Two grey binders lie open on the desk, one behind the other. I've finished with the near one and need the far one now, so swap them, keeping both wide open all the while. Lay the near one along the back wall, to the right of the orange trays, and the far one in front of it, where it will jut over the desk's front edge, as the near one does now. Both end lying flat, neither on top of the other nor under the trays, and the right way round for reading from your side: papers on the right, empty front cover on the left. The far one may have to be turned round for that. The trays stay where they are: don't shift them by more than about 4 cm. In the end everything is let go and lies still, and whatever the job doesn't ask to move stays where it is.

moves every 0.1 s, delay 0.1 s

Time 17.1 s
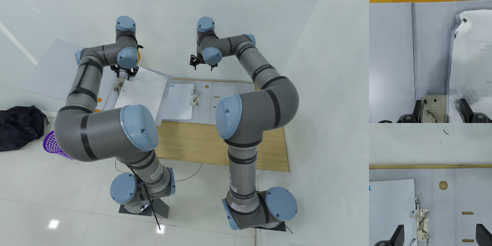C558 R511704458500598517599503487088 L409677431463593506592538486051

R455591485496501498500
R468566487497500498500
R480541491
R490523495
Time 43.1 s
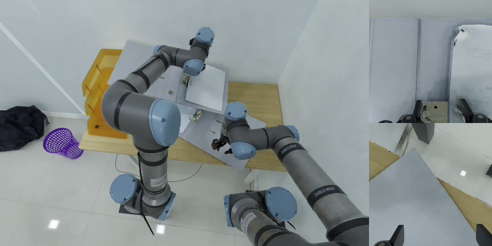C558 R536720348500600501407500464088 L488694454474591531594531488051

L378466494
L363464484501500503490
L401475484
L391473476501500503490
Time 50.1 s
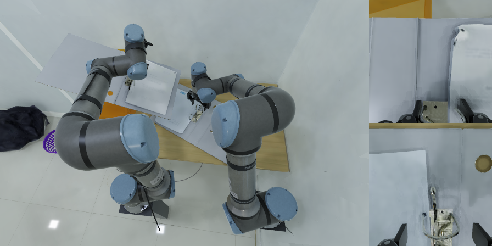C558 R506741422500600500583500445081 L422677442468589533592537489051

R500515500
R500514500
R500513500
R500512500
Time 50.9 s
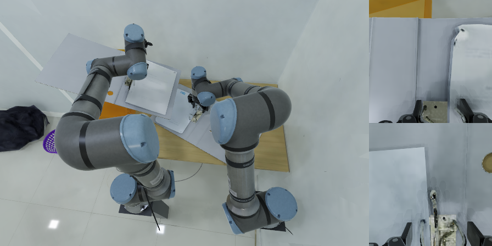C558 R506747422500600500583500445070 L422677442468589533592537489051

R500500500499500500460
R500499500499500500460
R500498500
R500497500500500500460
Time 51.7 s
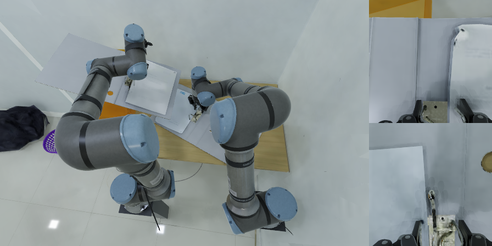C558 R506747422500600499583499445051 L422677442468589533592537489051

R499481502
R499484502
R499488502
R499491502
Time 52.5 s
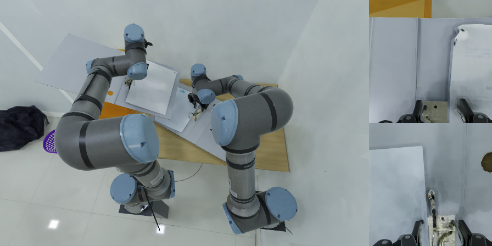C558 R506743422500600499583499445051 L422677442468589533592537489051

R500498501
R500498501
R500498501
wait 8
R503501495500506500490
R506501490500512500490
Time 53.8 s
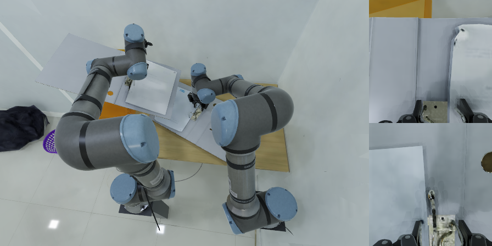C558 R506742422500600499583499444051 L422677442468589533592537489051

R508501486500516500490
R510501482500520500490
R511501480500522500490
R511501480500522500490
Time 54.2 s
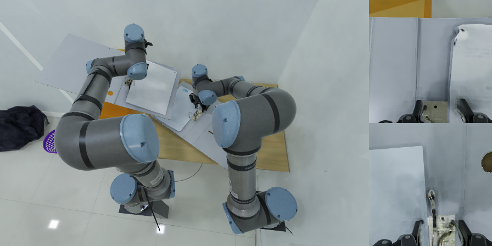C558 R508742419500600500575499433051 L422677442468589533592537489051

R511501479500522500490
R511501479500523500490
R511501479500522500490
R511501479500522500490
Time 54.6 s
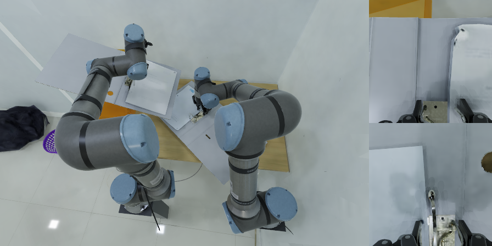C558 R511742414500600500561500421051 L422677442468589533592537489051

R511501478500522500490
R511501479500522500490
R511501478500522500490
R511501478500523500490
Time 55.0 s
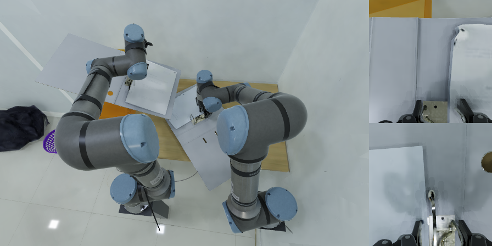C558 R514742409500600500545500411051 L422677442468589533592537489051

R511501478500522500490
R511501478500522500490
R511501478500522500490
R512501478500522500490
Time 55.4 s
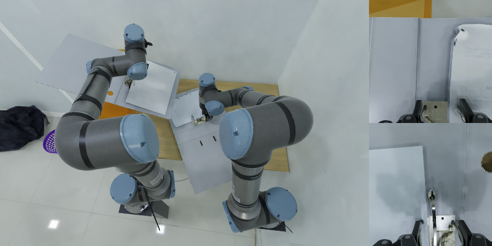C558 R516742404500600500528500404051 L422677442468589533592537489051

R509501483500517500490
R510501483500517500490
R511501483500516500490
R513501482500518500490
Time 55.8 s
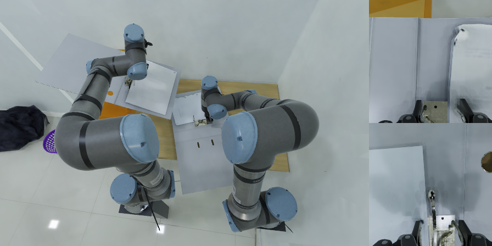C558 R519742400500600500512500401051 L422677442468589533592537489051

R512501484500516500490
R514501484500515500490
R515501484500515500490
R517501484500515500490
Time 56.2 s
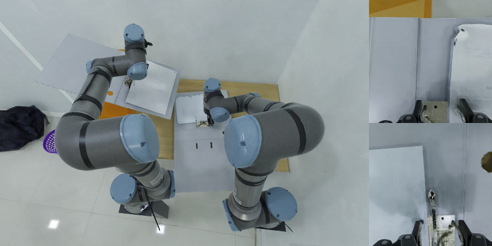C558 R522742396500600500499500400051 L422677442468589533592537489051

R518501484500516500490
R515501487500513500490
R516501487499513500490
R516502486499513500490
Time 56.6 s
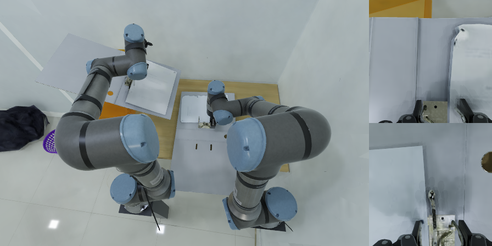C558 R526742393500600500487500401051 L422677442468589533592537489051

R518502485499514500490
R519502484500515500490
R516501487500512500490
R515501486500513500490
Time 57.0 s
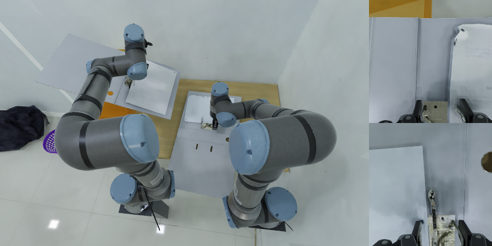C558 R530742390500600500475500403051 L422677442468589533592537489051

R515501485500514500490
R516501484500516500490
R515501485500516500490
R514501483500517500490
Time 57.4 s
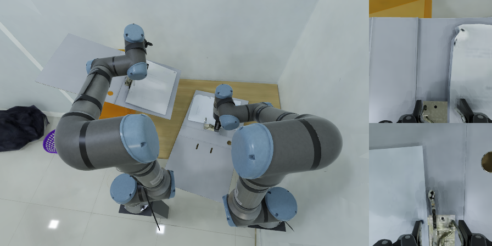C558 R534742386500600500464500407051 L422677442468589533592537489051

R513501482500518500490
R513501480500519500490
R511501483500516500490
R511501482500517500490
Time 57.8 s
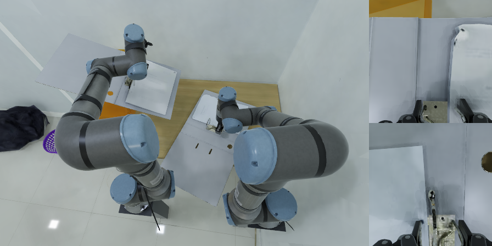C558 R537742382500600500450500413051 L422677442468589533592537489051

R510501481500517500490
R510501479500519500490
R508501483500515500490
R508501482499516500490
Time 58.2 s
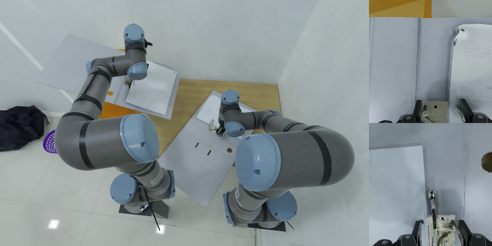C558 R539742378500600500438500421051 L422677442468589533592537489051

R508501481499517500490
R508501479499519500490
R507502482499516500490
R506502481500517500490
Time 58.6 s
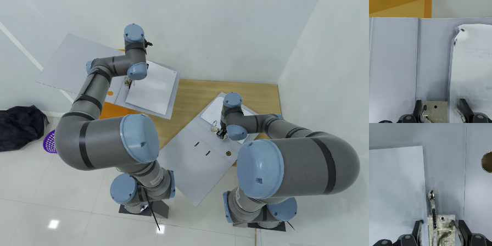C558 R541742374500600500428500431051 L422677442468589533592537489051

R506502480500517500490
R506501478500519500490
R506501477500521500490
R506501476500522500490
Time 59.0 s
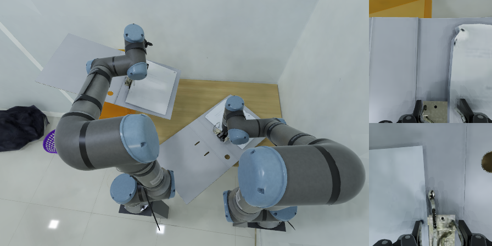C558 R542742369500600500418500442051 L422677442468589533592537489051

R506501476500522500490
R505501475500522500490
R503501475500522500490
R503501474500522500490
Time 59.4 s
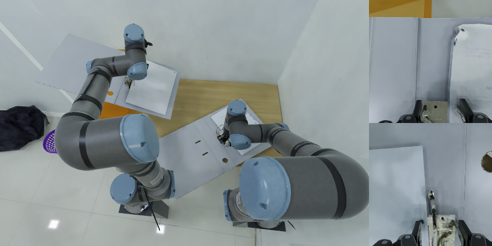C558 R544742364500600500409500458051 L422677442468589533592537489051

R501502474499522500490
R499502474499522500490
R498502474499522500490
R498502478499517500490
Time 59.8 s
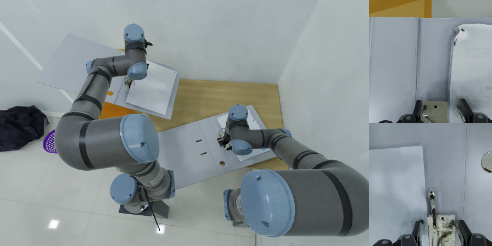C558 R544742358500600500403500476051 L422677442468589533592537489051

R496501479500516500490
R495501480500514500490
R494501480500513500490
R493501481500513500490
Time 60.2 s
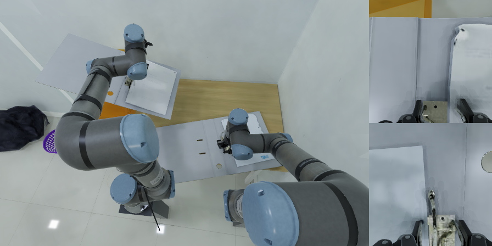C558 R543742353500600500401500489051 L422677442468589533592537489051

R493501482499512500490
R494502485499510500490
R494502486499508500490
R495502487500507500490
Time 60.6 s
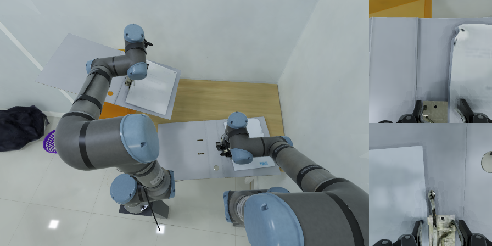C558 R541742349500600500400500499051 L422677442468589533592537489051

R495501487500506500490
R495501488500506500490
R496501489500505500490
R496501490499505500490
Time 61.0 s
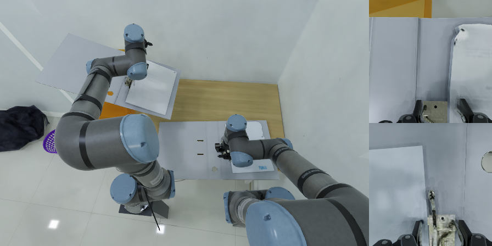C558 R540742347500600500400500504051 L422677442468589533592537489051

R497501490499504500490
R497501491499504500490
R497502492500503500490
R497502492500503500490
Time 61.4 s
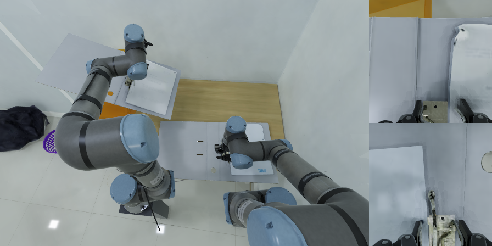C558 R540741345500600500400500508051 L422677442468589533592537489051

R497502493
R498501494500503500490
R498501495
R498501495
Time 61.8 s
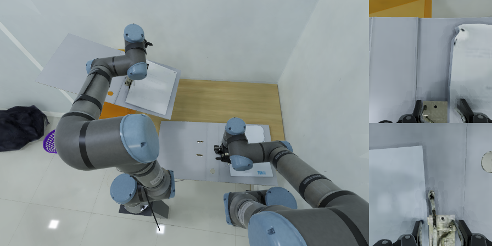C558 R539742344500600501401500510051 L422677442468589533592537489051

R498501494499502500490
R498501494
R498501494499502500490
R498501494
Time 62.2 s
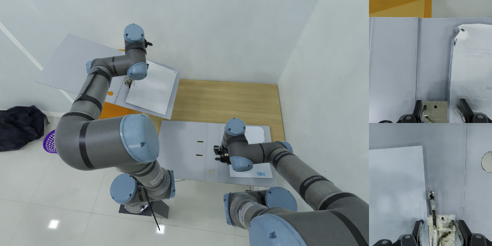C558 R539742343500600500401500512051 L422677442468589533592537489051

R498502495500502500490
R498502495
R498502495500502500490
R499501496
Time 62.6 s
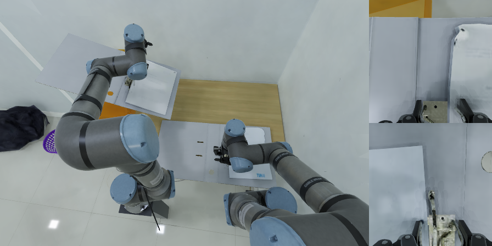C558 R538742342500600500401500513051 L422677442468589533592537489051

R499501497
R500501498
R500501498
R500501498
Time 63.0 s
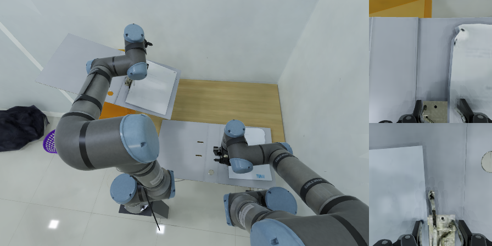C558 R538742341500600500401500514051 L422677442468589533592537489051

R500501498
R500501498
R500502498
R500502498
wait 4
L507502503
L527507513500500499490
L558515525499500498490
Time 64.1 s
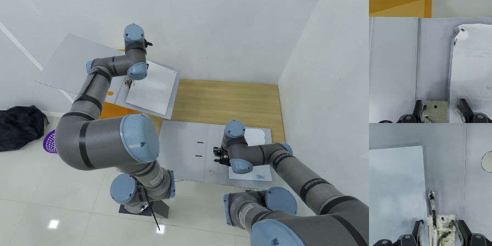C558 R538742341500600500401500514051 L422677442468589533592537489051

L595526537499500496490
L634538543499500495490
L615533534499500496490
L641543529499500496490
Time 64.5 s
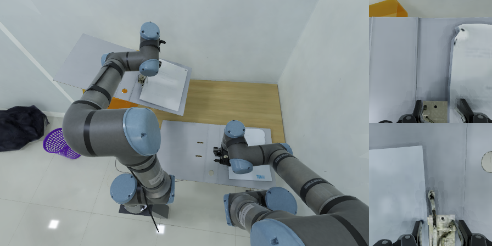C558 R538742341500600500401500514051 L446683451471590532593534489051

L606533518
L633544512499500497490
L602535507
L630546499
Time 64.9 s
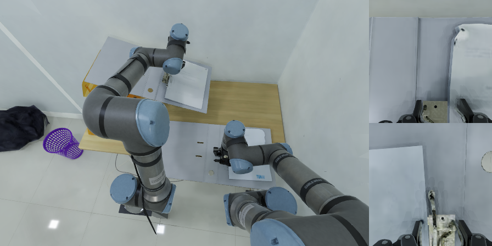C558 R538742341500600500401500514051 L475692456474591532594531488051

L600536497
L622545487500500498490
L631550478
L606541480
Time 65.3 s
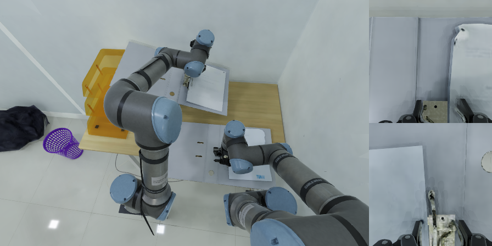C558 R538742341500600500401500514051 L502702455475592531595530488051

L602541475
L578533478
L555524483
L534516489
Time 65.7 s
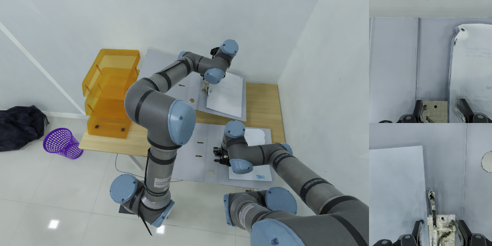C558 R538742341500600500401500514051 L525711449476592531595529488051

L518509494
L509505497
L504502499
hold
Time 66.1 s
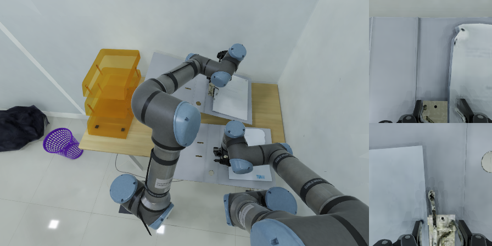C558 R538742341500600500401500514051 L530714447476592531595529488051

L498499501
L497499501
L496498501
L496498501
L496498501
L496498501
L497498500
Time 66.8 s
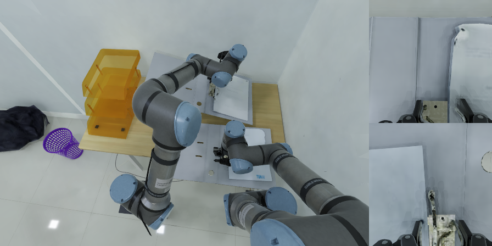C558 R538742341500600500401500514051 L530714448475592531595529488051

L498498500
L499498500
hold
hold
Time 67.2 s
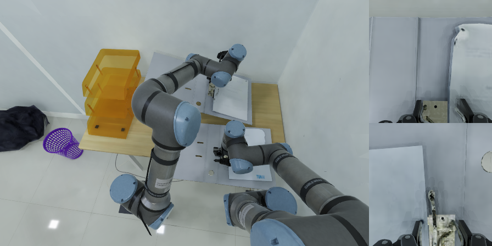C558 R538742341500600500401500514051 L530714447475592531595530488051

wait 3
L500506502500500499490
L500512504499500497490
R500501500 L499517506499500496490
L499522507499500495490
R500502500 L499525508498500495490
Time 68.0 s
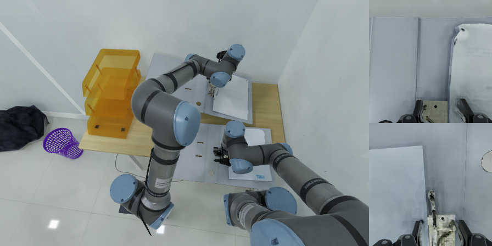C558 R538742341500600500401500514051 L530715449478592531596527488051

R500502500 L499526508498500494490
R500502500 L499527508498500494490
R500502499 L499522507499500495490
R500502499 L499522505499500495490
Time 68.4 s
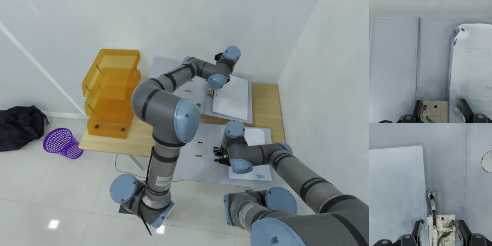C558 R538742341500600500401500514051 L530721451483594530597522488051

R500503499 L499523504499499495490
R500503499 L500525503499499495490
R500503499 L500526503498499495490
R500503499 L500527503498499494490
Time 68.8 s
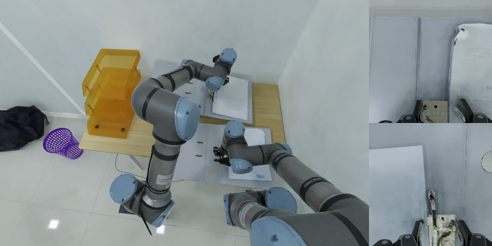C558 R538743341500600500401500514051 L530726452487594530598517489051

R500503498 L500528503498500494490
R500503498 L499527502498500494490
R500503498 L499527502498500494490
R500503498 L499527502499500494490
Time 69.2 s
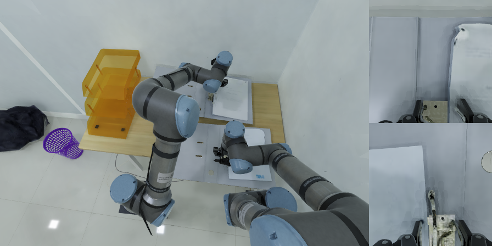C558 R538743341500600500401500514051 L530731452492595529599512489051

R500502499 L500527502499500494490
R500502499 L500527502499499494490
R500502499 L500528502498499494490
R500503499 L500528502498499494490
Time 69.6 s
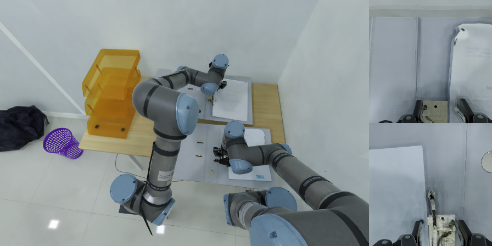C558 R538743341500600500401500514051 L530737453496596528599507489051

R500503499 L499527502498500495490
R500504498 L499525502499500496490
R500505498 L499523501
R500506498 L499519500
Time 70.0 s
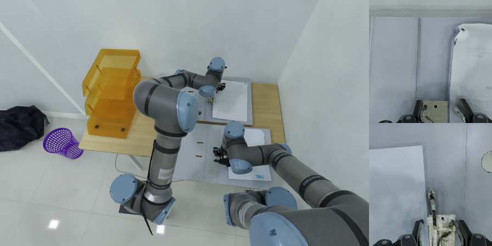C558 R538744341500600500401500514051 L530743454500596527599503489051

R500507499 L500515500
R500505499499500500538 L500511500499500500537
R500504499499500500538 L500508499499500500537
R500502499499500500538 L500505499499500500537
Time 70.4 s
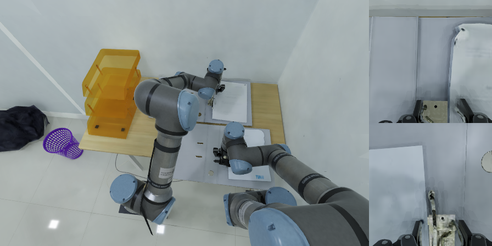C558 R538745341500600500401500514051 L530745454501596527599502489051

R500501499500500500538 L500503500499500500537
R500494499500500500531 L499497500500500500534
R500488499500500500515 L499491500500500500518
R500483499 L499485499
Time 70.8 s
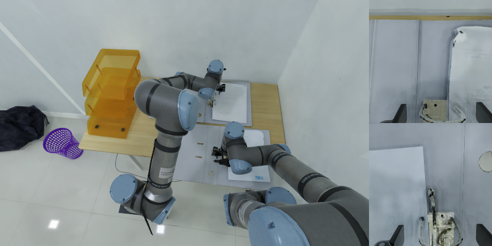C558 R538745341500600500401500514088 L530745454501596527599502489088

R500479499 L500480500
R500477499 L500477500
R500476499 L500476500
R500476499 L500476500
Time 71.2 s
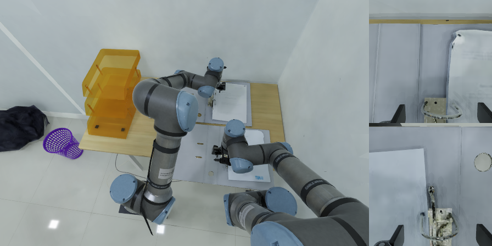C558 R538739341500600500401500514088 L530740454501596527599502489088

R500477499 L500477500
R500477498 L500477500
R500476498 L500476500
R500476499 L500476500
